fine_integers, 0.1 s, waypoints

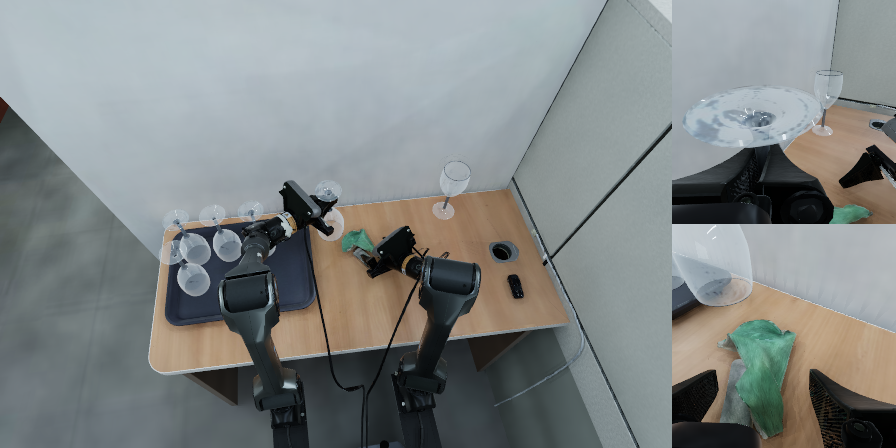R 366 -118 47, 70 48 -54, 56 -83 0, 80. L 442 -7 201, 53 -82 -19, -84 -54 -1, 7. Camera -173 26 1047, 54 -4 -84, -11 -99 -3
36625,-11790,4742,-24161,-7436,-13233,7957,44187,-686,20052,17906,-9805,14881,669

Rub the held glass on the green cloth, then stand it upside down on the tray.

37151,-11670,2234,-25028,-7616,-12086,6043,44209,-689,20038,17931,-9848,14879,0
